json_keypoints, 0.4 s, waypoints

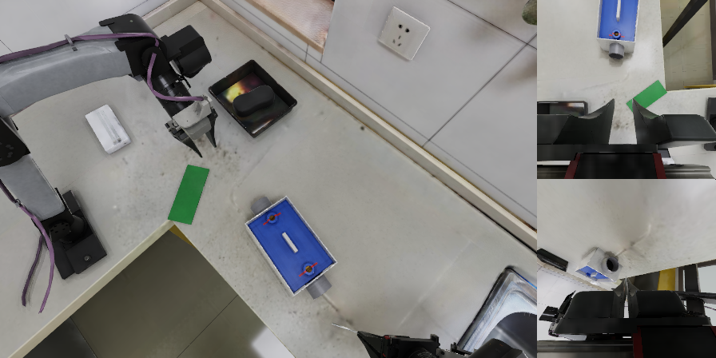R 392 -280 106, 5 39 -92, -69 -65 -32, 2. L 365 211 167, 4 -73 -68, -100 -5 0, 35. Camera 284 -114 725, 24 30 -92, 79 -61 0
{"right": {"points": [385.7, -326.9, 215.6, 399.2, -272.5, 109.0, 384.2, -286.8, 102.1]}, "left": {"points": [360.5, 299.3, 248.5, 337.8, 209.8, 167.1, 392.7, 212.6, 167.3]}}

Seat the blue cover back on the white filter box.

{"right": {"points": [397.6, -353.8, 172.9, 403.7, -282.3, 76.2, 389.0, -293.7, 68.9]}, "left": {"points": [361.0, 299.8, 248.1, 337.8, 209.9, 167.3, 392.6, 212.0, 167.8]}}
